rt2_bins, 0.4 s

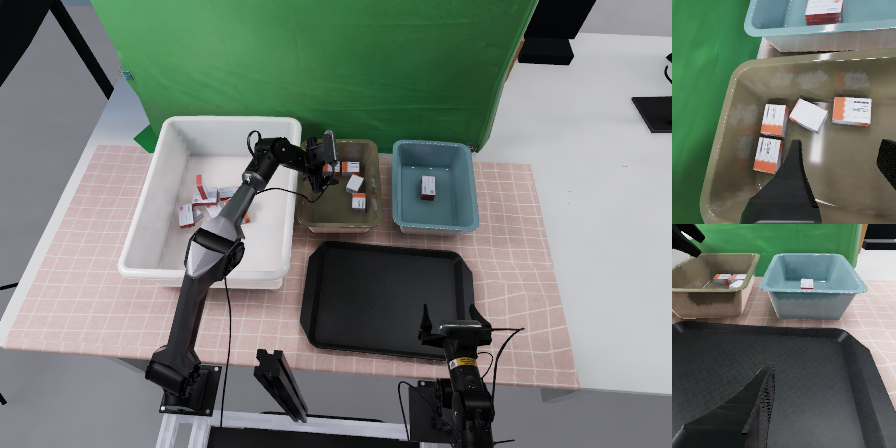R 172 -286 139, 95 5 -31, 6 -100 1, 100. L 537 2 154, 35 -58 -73, -93 -18 -31, 60. Camera -142 -46 1029, 51 3 -86, 6 -100 1

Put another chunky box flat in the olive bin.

0 128 128 128 128 128 128 0 124 211 167 136 134 175 103
